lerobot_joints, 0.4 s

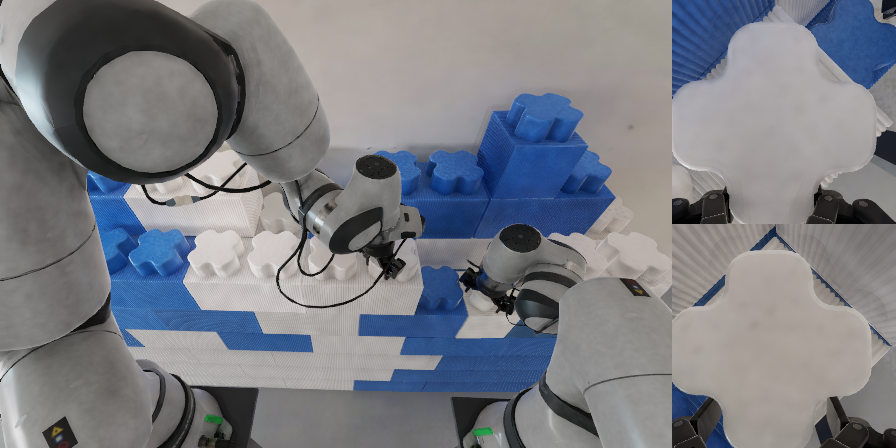R joints 85 -75 -126 -147 -127 120 104, 366 -381 766, 16 -14 -98, -68 -73 0, 89. L joints -45 19 -1 -140 3 166 -5, 359 -75 922, 10 -10 -99, -70 -72 1, 57. Camera -106 2 1603, 67 4 -74, 4 -100 -2
{"right_j1.pos": 85.5, "right_j2.pos": -74.5, "right_j3.pos": -126.3, "right_j4.pos": -147.1, "right_j5.pos": -126.9, "right_j6.pos": 120.4, "right_j7.pos": 103.9, "right_grip.pos": 100, "left_j1.pos": -45.5, "left_j2.pos": 18.6, "left_j3.pos": -0.9, "left_j4.pos": -139.7, "left_j5.pos": 2.7, "left_j6.pos": 165.7, "left_j7.pos": -5.1, "left_grip.pos": 63}

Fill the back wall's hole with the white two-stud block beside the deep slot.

{"right_j1.pos": 80.2, "right_j2.pos": -69.4, "right_j3.pos": -118.1, "right_j4.pos": -154.1, "right_j5.pos": -119.6, "right_j6.pos": 119.0, "right_j7.pos": 102.9, "right_grip.pos": 100, "left_j1.pos": -45.0, "left_j2.pos": 12.5, "left_j3.pos": -1.5, "left_j4.pos": -140.5, "left_j5.pos": 2.1, "left_j6.pos": 160.4, "left_j7.pos": -4.4, "left_grip.pos": 18}
